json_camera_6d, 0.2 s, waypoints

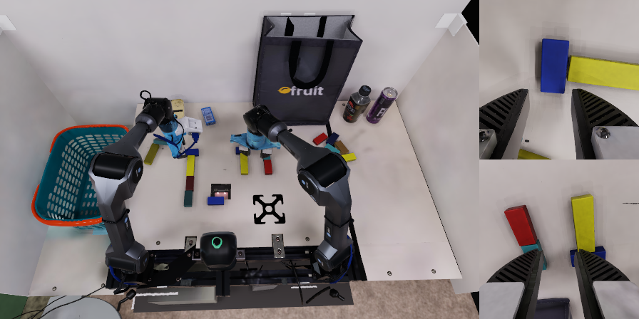R 55 -21 1017, 1 38 92, -99 -13 7, 37. L -209 -39 1042, 11 46 88, 15 87 -47, 40. Camera 931, 2 -49 -87
{"right": {"position": [0.055, -0.021, 1.017], "rotation": [-0.151, 0.915, -0.375, -0.988, -0.135, 0.070], "gripper": 0.037}, "left": {"position": [-0.209, -0.039, 1.042], "rotation": [0.983, -0.184, -0.026, 0.151, 0.870, -0.470], "gripper": 0.040}}

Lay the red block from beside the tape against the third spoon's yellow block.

{"right": {"position": [0.132, -0.049, 1.021], "rotation": [-0.376, 0.869, -0.321, -0.925, -0.328, 0.192], "gripper": 0.039}, "left": {"position": [-0.246, -0.054, 1.016], "rotation": [0.839, -0.523, 0.153, 0.539, 0.754, -0.376], "gripper": 0.044}}
